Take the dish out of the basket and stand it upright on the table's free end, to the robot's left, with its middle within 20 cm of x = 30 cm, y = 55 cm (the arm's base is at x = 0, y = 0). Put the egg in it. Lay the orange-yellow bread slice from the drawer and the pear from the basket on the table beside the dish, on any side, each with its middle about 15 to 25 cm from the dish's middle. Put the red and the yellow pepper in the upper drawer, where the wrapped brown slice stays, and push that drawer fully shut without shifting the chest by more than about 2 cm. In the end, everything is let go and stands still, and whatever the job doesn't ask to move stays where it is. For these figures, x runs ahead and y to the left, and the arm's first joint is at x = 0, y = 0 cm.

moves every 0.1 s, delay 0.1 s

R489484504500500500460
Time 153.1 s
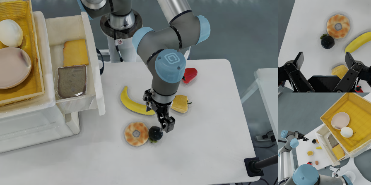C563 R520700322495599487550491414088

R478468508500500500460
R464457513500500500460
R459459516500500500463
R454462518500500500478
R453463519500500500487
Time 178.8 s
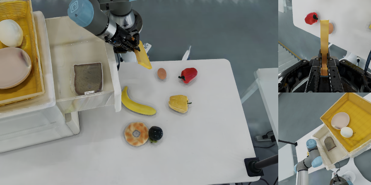C563 R504692395557581516578441521011

R497500499
R505494501
R511488503
R511485502499506504490
R507488500498512508490
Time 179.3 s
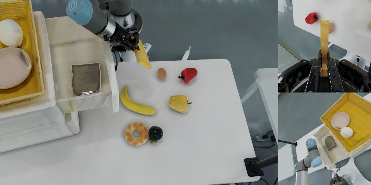C563 R504690395556581515579442521011

R504490499497516512490
R505491500497516512490
R506491501498516512490
R506492501498516511490
R506492501498516512490
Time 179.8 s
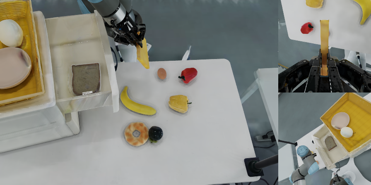C563 R507685395543590500590457502011

R506492501497515512490
R507493500497516512490
R507493501498516512490
R508494500498516512490
R508492500498516512490
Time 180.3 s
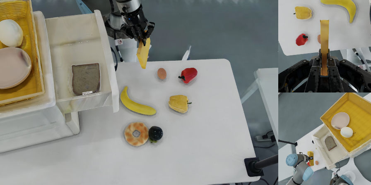C563 R510682395524596488595474481011

R505495499498510507490
R502497500499504503490
hold
hold
hold
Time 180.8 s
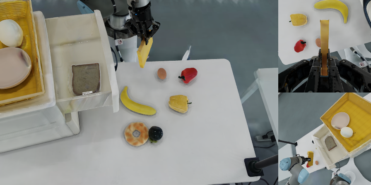C563 R511680395515598484594481471011

hold
R502500496499501500490
R507501486498504501490
R515504470496507501490
R525507453493511501490
R533510440491514501490
R542514429489518501490
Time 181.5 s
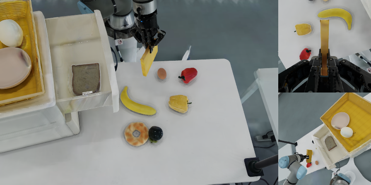C563 R517682384512597477591480463011

R549519422487520499490
R556525418485522497490
R560531419483524496490
R564538421482525494490
R565545427481525491490
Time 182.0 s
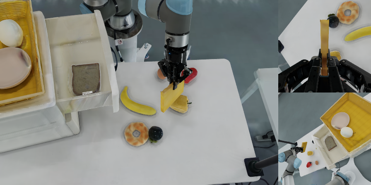C563 R540692349503589454574467441011

R564550434481525489490
R560554445481524487490
R556557455481523486490
R549558466481521485490
R542557475482519485490
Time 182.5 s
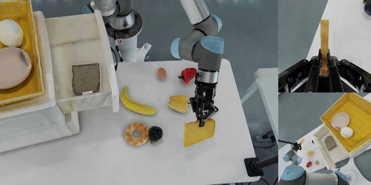C563 R567715322496571430540437434011

R533553484484517485490
R526548491486514486490
R519540496489511488490
R513531499491508491490
R507519500495505494490
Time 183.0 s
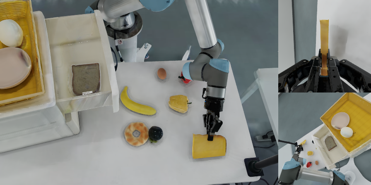C563 R579737316491555417510417444011

R504509500498502497490
R502502500
hold
hold
hold
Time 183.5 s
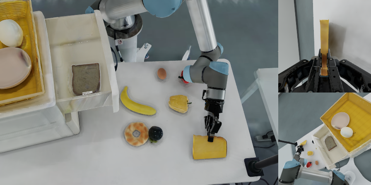C563 R581740316491553416505416447011

R501501500499500500540
R500501500500500500540
R500501500500500500540
R500500500500500500540
R500498499499500500536
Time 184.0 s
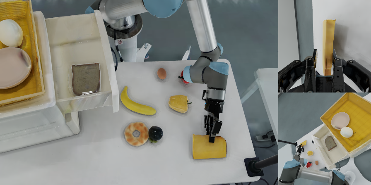C563 R581741317491553416505416447039

R500498499499500500524
R500501500500500500512
hold
hold
hold
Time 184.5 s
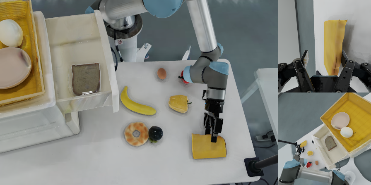C563 R581740316491552415505415447070

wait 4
R500495506
R501491512
R503482523
R505477529
R507463530506497502500
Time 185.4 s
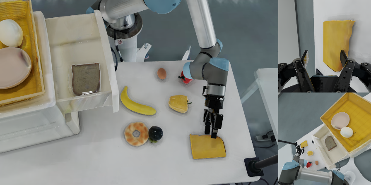C563 R581737321491552415505415447070

R508453525512493503500
R510446524517490504500
R511449526517490504500
R511452531517490504500
R513452534517490504500
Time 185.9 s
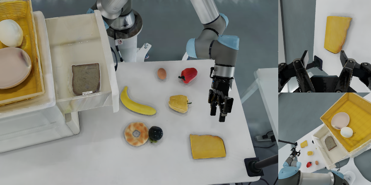C563 R585718334496568427517428432070

R513453536517490504500
R512452536517490504500
R507469523510493502500
R503484511504497501500
R501498501
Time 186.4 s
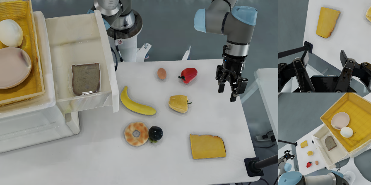C563 R589701347501583444530446421070

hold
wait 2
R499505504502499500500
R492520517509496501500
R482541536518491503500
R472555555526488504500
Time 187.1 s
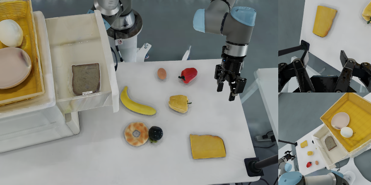C563 R588705351501586449533452419070

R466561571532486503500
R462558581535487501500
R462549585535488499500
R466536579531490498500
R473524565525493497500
